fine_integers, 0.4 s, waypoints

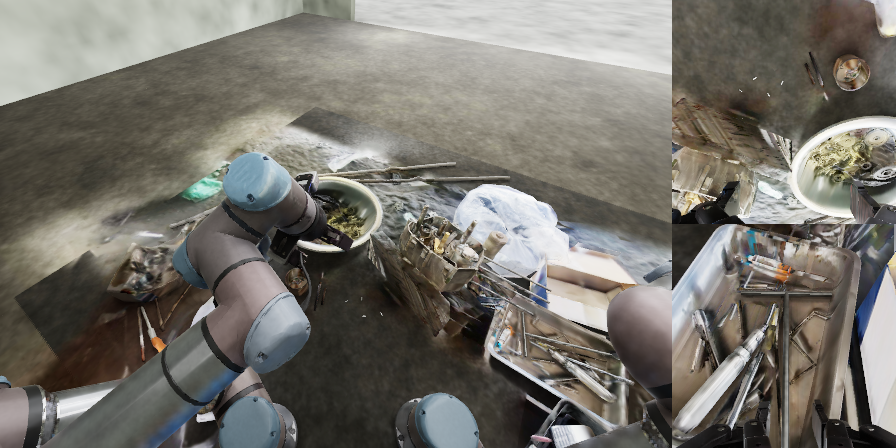R 174 -771 101, 16 40 -90, 93 -37 0, 37. L 339 36 421, 40 -29 -87, 57 82 -1, 88. Camera -57 27 911, 66 -2 -75, -3 -100 0
17359,-77092,10074,-23535,-15967,-5360,3738,33874,3616,42082,7877,25212,-2289,8760

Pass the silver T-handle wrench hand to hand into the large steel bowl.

17912,-74437,4220,-23722,-15676,-5437,3761,33874,3616,42083,7877,25212,-2289,8760
